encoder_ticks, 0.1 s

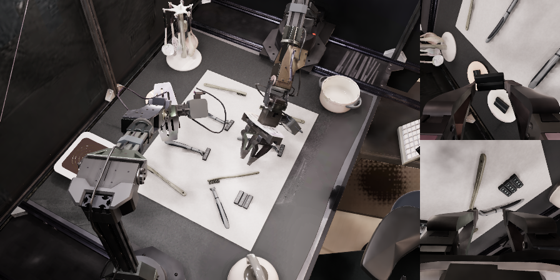R joints 12 18 19 -30 19 -100, -66 51 78, 3 62 -78, -75 53 39, 30. L joints 22 5 30 1 14 76, 182 32 112, 24 -59 -77, -47 62 -62, 41. Camera -244 589 989, 27 -49 -83, -88 -48 0
2186,2248,2261,1703,2268,910,30,2302,2106,2385,2055,2212,2913,41

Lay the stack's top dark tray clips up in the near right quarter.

2139,2192,2391,1715,2078,866,37,2244,2070,2505,1972,2026,2887,0
